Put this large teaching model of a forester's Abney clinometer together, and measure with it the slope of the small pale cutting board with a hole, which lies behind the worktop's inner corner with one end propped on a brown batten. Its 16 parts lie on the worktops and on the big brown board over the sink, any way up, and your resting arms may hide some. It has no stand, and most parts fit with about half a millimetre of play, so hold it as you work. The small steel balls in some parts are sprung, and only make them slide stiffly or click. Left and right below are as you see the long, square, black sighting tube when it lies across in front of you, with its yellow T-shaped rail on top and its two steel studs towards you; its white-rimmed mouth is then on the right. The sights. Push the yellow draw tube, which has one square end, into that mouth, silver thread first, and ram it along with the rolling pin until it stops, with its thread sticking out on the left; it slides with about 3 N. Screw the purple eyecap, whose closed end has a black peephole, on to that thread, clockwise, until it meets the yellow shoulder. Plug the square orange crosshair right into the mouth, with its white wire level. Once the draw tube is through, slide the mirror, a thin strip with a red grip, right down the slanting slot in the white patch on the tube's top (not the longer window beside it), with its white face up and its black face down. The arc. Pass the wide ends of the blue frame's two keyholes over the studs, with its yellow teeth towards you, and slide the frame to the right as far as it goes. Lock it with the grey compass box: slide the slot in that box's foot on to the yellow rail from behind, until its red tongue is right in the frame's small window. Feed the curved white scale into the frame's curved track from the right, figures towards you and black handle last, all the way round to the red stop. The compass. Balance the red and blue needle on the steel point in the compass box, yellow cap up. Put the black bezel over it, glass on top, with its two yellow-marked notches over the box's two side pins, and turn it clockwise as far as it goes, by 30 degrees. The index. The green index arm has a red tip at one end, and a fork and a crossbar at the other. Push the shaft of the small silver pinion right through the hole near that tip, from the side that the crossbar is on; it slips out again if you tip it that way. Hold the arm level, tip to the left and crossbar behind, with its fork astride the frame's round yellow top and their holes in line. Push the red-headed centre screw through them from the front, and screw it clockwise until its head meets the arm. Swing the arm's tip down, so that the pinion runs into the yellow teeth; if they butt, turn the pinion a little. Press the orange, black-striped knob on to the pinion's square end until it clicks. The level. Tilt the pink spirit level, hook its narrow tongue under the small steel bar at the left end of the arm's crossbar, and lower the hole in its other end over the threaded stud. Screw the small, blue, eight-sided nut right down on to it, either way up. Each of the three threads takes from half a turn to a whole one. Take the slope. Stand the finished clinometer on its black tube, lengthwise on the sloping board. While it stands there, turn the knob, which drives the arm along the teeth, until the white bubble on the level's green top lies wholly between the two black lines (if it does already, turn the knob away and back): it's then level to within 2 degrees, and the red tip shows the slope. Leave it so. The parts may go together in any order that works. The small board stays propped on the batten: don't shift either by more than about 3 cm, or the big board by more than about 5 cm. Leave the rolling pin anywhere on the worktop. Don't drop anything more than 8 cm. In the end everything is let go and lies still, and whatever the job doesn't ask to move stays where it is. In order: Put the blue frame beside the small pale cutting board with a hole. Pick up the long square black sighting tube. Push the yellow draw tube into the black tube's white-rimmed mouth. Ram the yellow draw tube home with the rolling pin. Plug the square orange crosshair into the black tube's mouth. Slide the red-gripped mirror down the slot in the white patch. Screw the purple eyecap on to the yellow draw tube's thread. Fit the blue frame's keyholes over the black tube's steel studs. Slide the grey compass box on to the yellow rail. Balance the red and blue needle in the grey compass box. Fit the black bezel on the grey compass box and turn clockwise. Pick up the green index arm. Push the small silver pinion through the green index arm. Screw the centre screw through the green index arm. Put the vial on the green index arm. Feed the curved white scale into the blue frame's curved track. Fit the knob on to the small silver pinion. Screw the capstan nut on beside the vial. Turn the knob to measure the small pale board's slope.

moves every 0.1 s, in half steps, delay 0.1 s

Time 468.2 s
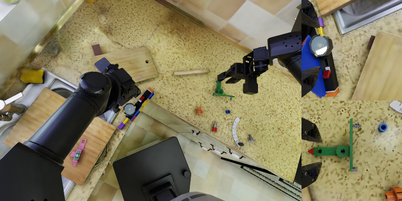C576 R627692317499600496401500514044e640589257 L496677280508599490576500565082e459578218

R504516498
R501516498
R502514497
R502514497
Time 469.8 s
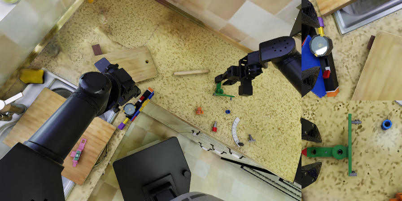C576 R627698316499600496401500514044e638592258 L496677280508599490576500565082e459578218

R501510498
R502506497498500499460
R504504498498500499460
R502504497498500499465
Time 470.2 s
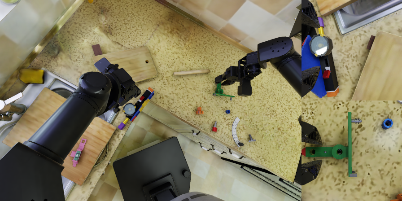C576 R627699317499600496401500514028e637593259 L496677280508599490576500565082e459578218

R502504497500500500479
R502504497500500500479
R502502497500500500479
R502502497
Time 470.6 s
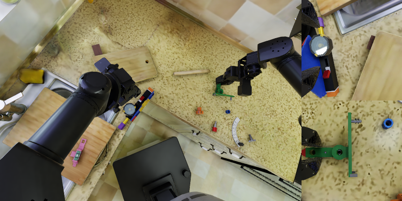C576 R627699317499600496401500514021e637593259 L496677280508599490576500565082e459578218

R502502497
R502502497
R502502497
R502502497
R502502497
R502502497
R502502497
R502502497
R502502497
R502502497
R502502497
R502502497
R502490497
R502478497
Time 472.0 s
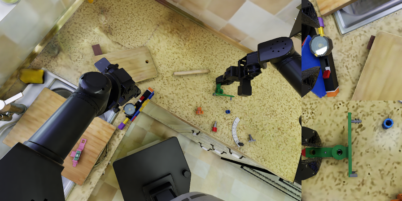C576 R627699316500600496401500514021e638592258 L496677280508599490576500565082e459578218

R501468503
R497470505
R492472504 L502498501
R489470502 L503496502501498498500
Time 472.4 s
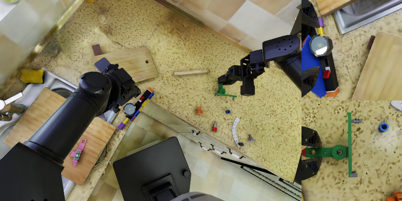C576 R627695316500600496401501514021e640591257 L496677280508599490576500565082e459578218

R486468503 L505494503
R488466504 L508494503499498497500
R488466504 L508494503499496497500
R489472505 L506496502
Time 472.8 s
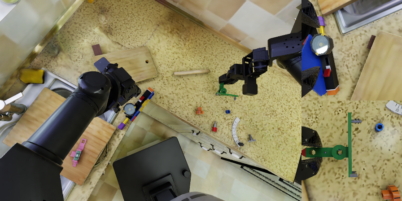C576 R626689315500600495401501514021e642588256 L497676280509599490575500566082e459577218

R482480502502500504490 L511492502499498494495
R476484500 L514488505500496493495
R472484498501500506490 L514488505500492493494
R471482497 L515488503497492493494
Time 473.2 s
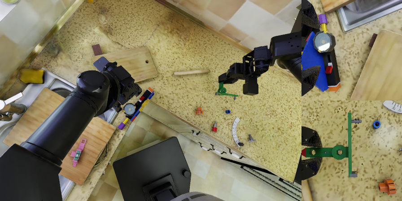C576 R621686314498600495401499513021e645587255 L499675281513599490572497569078e459577218

R472482498 L517486504499494494494
R470484498502500504490 L515488506500494493494
R477486499 L515490503499496494494
R480488498 L513492502499496494494
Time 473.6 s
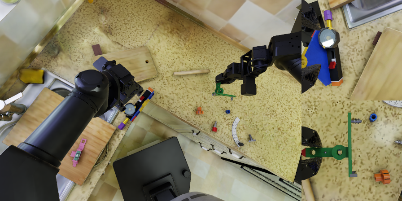C576 R617684313497600496401497513021e646586254 L502673281517598490570495572072e458577217

R473490496501502503490 L517494500499494494494
R467492494 L520492499498494492494
R470492494501502503490 L518492498498496492494
R470490494 L518492498497494493494
